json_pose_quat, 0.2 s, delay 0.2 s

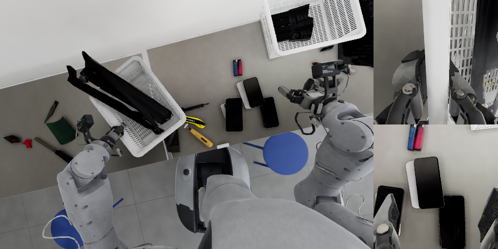R 434 -202 224, 67 20 -71, 17 -98 -11, 96. L 296 465 153, 51 -5 -86, 56 -74 37, 9. Camera 295 163 768, 1 4 -100, -1 -100 -4
{"right": {"position": [0.434, -0.202, 0.224], "rotation": [0.084, -0.924, -0.057, -0.368], "gripper": 0.096}, "left": {"position": [0.296, 0.465, 0.153], "rotation": [0.116, 0.901, 0.343, 0.237], "gripper": 0.009}}

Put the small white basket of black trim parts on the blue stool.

{"right": {"position": [0.423, -0.181, 0.236], "rotation": [0.108, -0.935, -0.054, -0.334], "gripper": 0.084}, "left": {"position": [0.309, 0.399, 0.153], "rotation": [0.131, 0.918, 0.296, 0.229], "gripper": 0.000}}
